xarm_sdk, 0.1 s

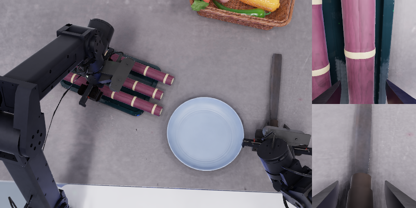R 247 -224 25, 83 -9 -56, -11 -99 -1, 45. L 344 238 39, 0 5 -100, -93 36 2, 44. Camera -13 11 852, 36 9 -93, 5 -100 -7
right.set_servo_cartesian([247.2, -224.2, 24.7, -178.7, -56.2, -7.6])
right.set_gripper_position(438)
left.set_servo_cartesian([344.2, 237.7, 39.1, 178.9, 2.9, -111.1])
left.set_gripper_position(423)

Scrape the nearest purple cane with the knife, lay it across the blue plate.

right.set_servo_cartesian([246.6, -223.9, 18.5, -178.9, -55.9, -6.7])
right.set_gripper_position(429)
left.set_servo_cartesian([347.1, 238.5, 30.7, 179.6, 4.0, -110.6])
left.set_gripper_position(412)
